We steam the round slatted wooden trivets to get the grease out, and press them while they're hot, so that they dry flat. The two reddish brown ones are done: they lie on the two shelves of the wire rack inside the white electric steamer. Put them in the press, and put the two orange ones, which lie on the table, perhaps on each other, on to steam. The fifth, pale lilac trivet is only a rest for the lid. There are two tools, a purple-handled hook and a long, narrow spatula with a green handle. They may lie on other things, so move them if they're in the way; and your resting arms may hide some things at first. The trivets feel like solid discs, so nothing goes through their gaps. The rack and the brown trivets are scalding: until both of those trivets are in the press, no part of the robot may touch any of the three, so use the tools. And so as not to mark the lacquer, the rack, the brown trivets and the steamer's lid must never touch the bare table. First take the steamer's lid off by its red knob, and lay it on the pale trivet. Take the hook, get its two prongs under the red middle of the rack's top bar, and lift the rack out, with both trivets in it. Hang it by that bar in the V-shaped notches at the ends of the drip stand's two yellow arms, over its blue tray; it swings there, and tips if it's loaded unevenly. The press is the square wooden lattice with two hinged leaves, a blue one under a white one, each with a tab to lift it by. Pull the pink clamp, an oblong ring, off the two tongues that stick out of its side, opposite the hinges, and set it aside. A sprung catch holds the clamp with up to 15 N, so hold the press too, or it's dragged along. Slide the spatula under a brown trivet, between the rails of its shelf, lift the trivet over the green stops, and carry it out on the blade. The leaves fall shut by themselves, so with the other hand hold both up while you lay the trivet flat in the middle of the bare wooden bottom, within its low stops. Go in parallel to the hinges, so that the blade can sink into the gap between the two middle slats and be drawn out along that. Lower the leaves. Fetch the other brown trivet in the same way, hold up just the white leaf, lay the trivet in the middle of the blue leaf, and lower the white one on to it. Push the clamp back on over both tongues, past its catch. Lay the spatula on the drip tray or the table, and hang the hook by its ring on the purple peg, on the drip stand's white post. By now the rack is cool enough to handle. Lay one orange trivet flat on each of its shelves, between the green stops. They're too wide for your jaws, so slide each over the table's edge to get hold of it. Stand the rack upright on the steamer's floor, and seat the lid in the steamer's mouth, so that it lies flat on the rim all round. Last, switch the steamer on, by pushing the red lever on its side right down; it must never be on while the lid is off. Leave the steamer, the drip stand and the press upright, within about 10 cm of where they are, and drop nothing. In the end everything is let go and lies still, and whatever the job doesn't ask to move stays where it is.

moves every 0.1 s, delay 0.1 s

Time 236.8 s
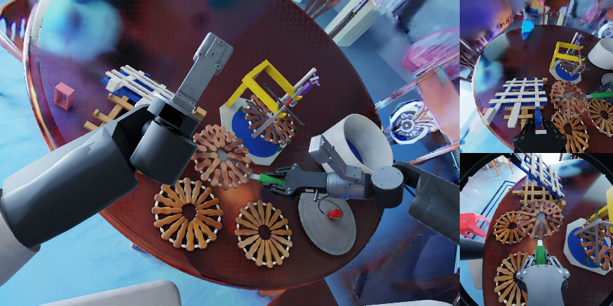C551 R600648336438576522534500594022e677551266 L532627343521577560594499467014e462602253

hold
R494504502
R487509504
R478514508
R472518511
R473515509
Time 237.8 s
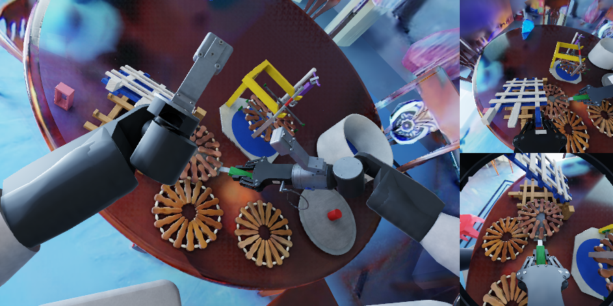C551 R583658341438576521532500595022e672572273 L532627343521577560594499467014e462602253

R469503511
R476499507
R476499508
R472501511
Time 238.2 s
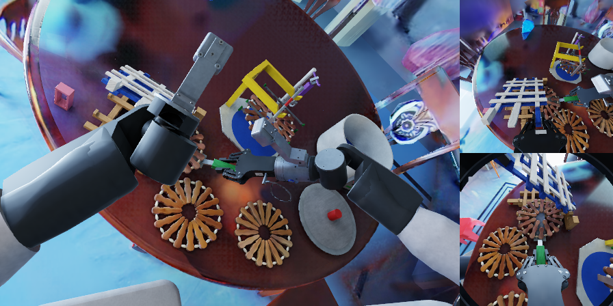C551 R573659345438575521532500595022e667581277 L532627343521577560594499467014e462602253

R476498507
R476498507e485518507
R474501510e481521508
R475499505
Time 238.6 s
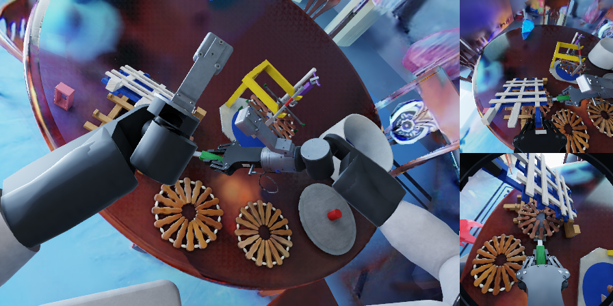C551 R564659349438576521533500595022e661587280 L532627343521577560594499467014e462602253

R480499505
R483500507
R482500505
R488500504
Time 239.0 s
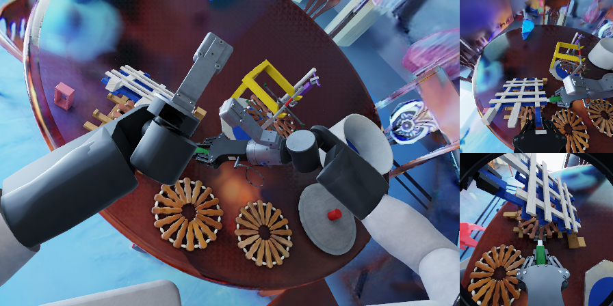C551 R555659351438575521532501595022e655592284 L532627343521577560594499467014e462602253

R492501503
R493501503
R495501502
R497503501
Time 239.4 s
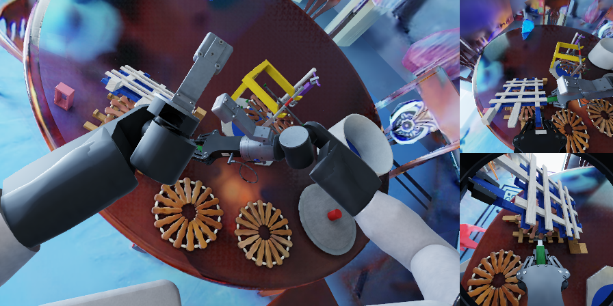C551 R552659352437575521532501595022e652594285 L532627343521577560594499467014e462602253

R499505501
R499506501500500499490
R499507500
R499507500
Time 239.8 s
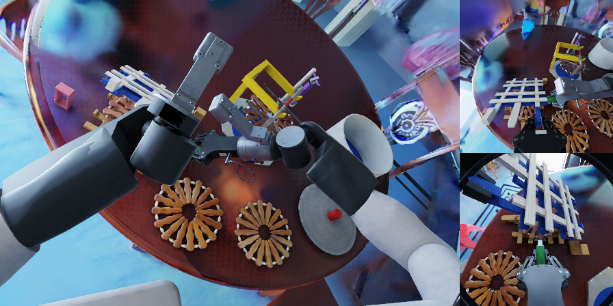C551 R551661352438576521532500595022e651594286 L532627343521577560594499467014e462602253

R500506500
R501504499
R501503499
R501503499
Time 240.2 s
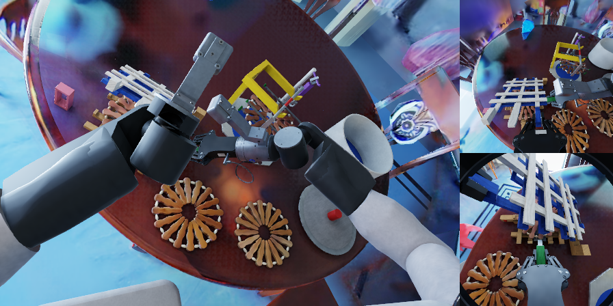C551 R551662353438575521532500595022e651595286 L532627343521577560594499467014e462602253

R501503499
R501502499
R501502499
R501502499
R501502499
R501502499
R501502499
R501502499
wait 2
R508501497
R515500494
R527500492
R534500490
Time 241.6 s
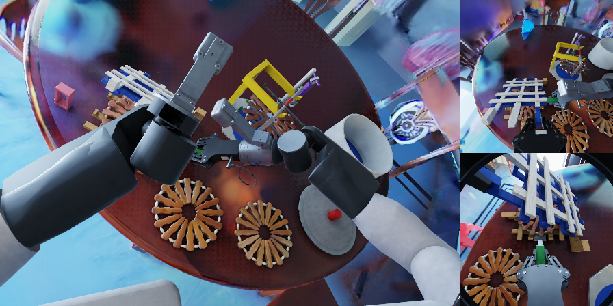C551 R555663351438575521532500595022e654593284 L532627343521577560594499467014e462602253

R527499493
R527499492
R531498490
R527499493
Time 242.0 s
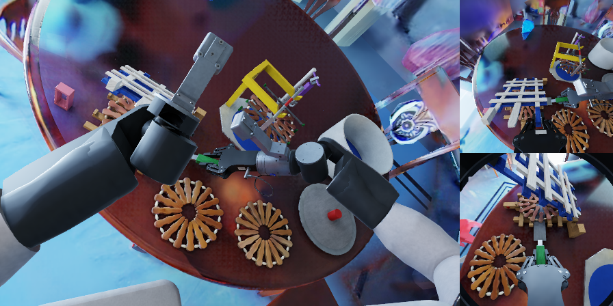C551 R567663347438576521532500595022e662588279 L532627343521577560594499467014e462602253

R526498493
R530497490
R527498493
R527499492
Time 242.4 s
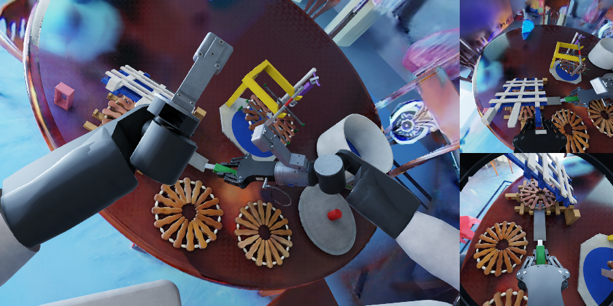C551 R578663343438576521533500595022e668580274 L532627343521577560594499467014e462602253

R528497491
R528498492
R520497494
R514494496
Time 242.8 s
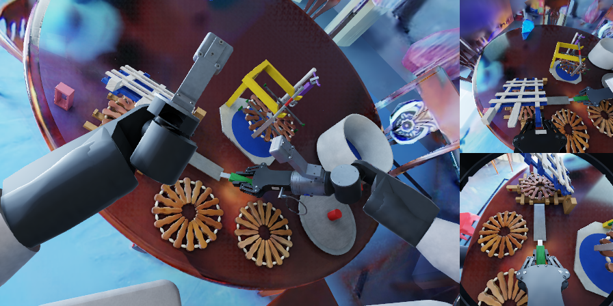C551 R589663340438576521533500594022e672572271 L532627343521577560594499467014e462602253

R512491497
R508478498
R505465499
R503458501
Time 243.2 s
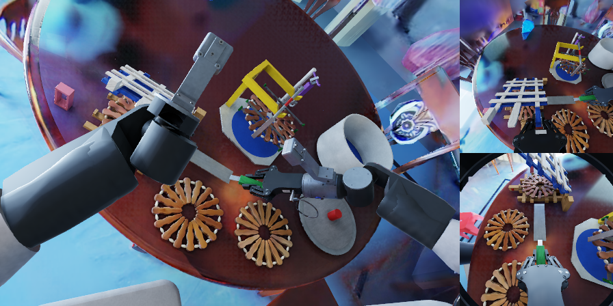C551 R593658338438576521533501594022e675565269 L532627343521577560594499467014e462602253

R503456501
R501471502
R500488503
R498496501
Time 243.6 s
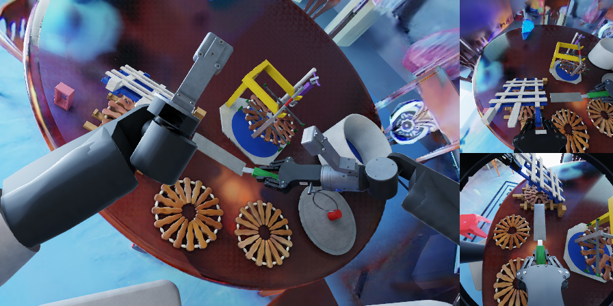C551 R594646338438576521533501594022e676554267 L532627343521577560594499467014e462602253

R498496501
R498496501
R498496501
R498496501
R498496502
R498497502
R498497502
R498496501
R498496501
R498497502
R498497502
R498496502
R498496502
R498497502
R498497502
R498497502
R498496501
R498496501
R498497501
R498497501
R498497501
R498497501
R512499497500501500490 L499504497
R527501493500503499490 L498508495502500500500
R529505492500503498490 L499509494e486492493
R529505490500503499490 L499513491502501499500e483491491
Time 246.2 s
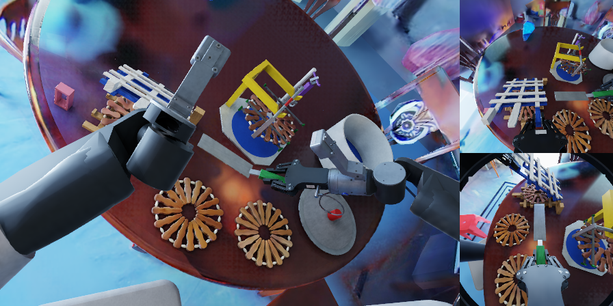C551 R600645336439576523535500594022e677549266 L532628342521576562595500468014e460602251

R533505488499504499490 L497515490504501499500
R539506487499504498490 L498518487504501499500
R526504493 L499513490
R526505493499503499490 L499514490501500499500
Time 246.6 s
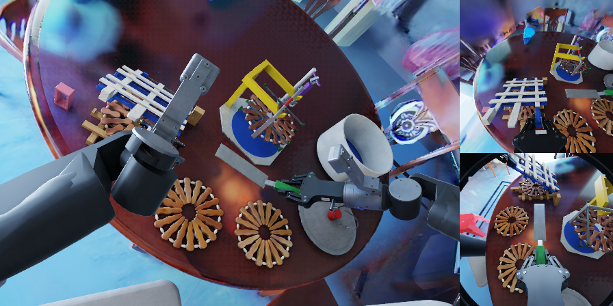C551 R611646332440576525539500592022e676539264 L530633340523571566595500467014e455600246

R530504491500503500490 L499515491503500498500
R539506488499504498490 L499519488503501499500
R525504492499503499490 L500515491
R525504493499502499490 L500516491501501499500
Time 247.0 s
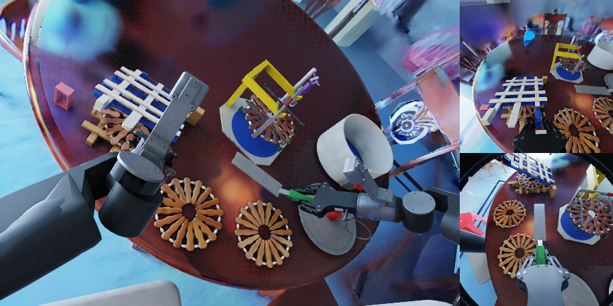C551 R622648329441576528542500591022e675534263 L530637337524567570595500468014e452601241

R531504491500503500490 L500517491503500498500
R539505489500504499490 L499521489503500498500
R525504492499503499490 L500515491
R525504496499503499490 L500517492500501500500
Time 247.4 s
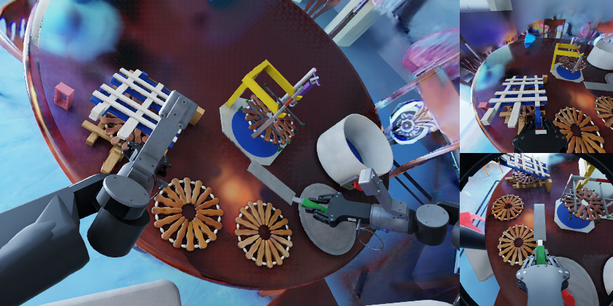C551 R633649326442576530546500589022e674532262 L529642335525562574595500468014e450601236

R531503497500504499490 L500518493502501499500
R540505496500505499490 L499522491503501498500
R525503497 L500517492
R523504505499503499490 L500518492500500500500
